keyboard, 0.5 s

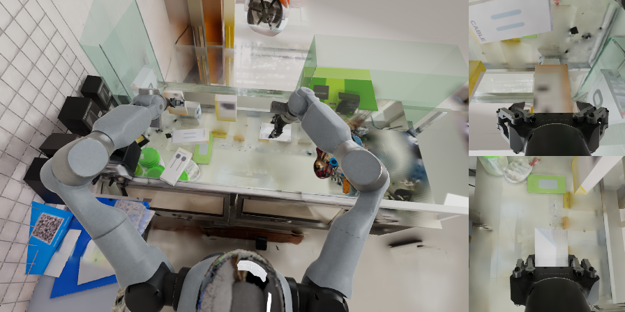R 183 975 609, -25 95 17, 11 -14 98, 54. L -273 892 723, 6 74 67, -100 0 9, 101. Camera 1038, 1 90 44, 100 -1 0

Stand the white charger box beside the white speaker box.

R> a41 r11 i14 q14 l2 x40 L> d10 r18 s18 e5 l1
